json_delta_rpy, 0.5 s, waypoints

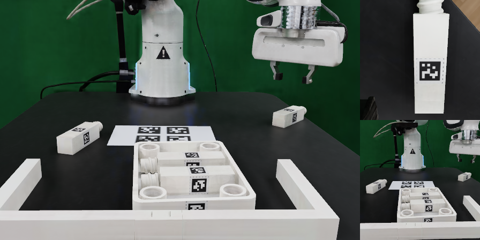R 215 284 105, 0 0 -100, 74 67 0, 55. Camera 1019 -65 239, -95 11 -28, 11 99 2

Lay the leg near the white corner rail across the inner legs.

{"arm": {"position": {"x": 0.9, "y": 4.5, "z": -78.7}, "rotation": {"roll": 0.0, "pitch": 0.1, "yaw": -0.1}, "grip": 0.70}}
